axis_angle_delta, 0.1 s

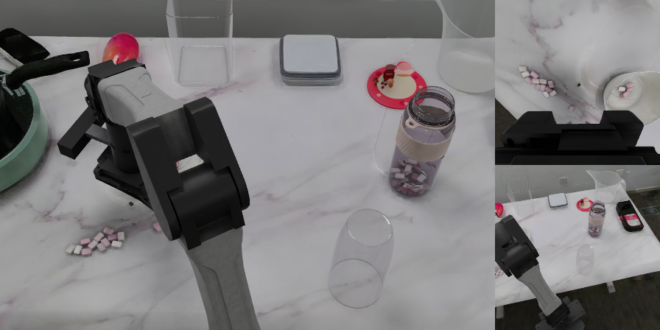R 345 34 53, 2 1 -100, 72 -70 1, 28. Camera -285 103 941, 59 -19 -79, -31 -95 0

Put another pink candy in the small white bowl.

position: -0.1 0.2 -0.1; rotation: 0.34 0.07 -0.94 0.7; gripper: 2.9
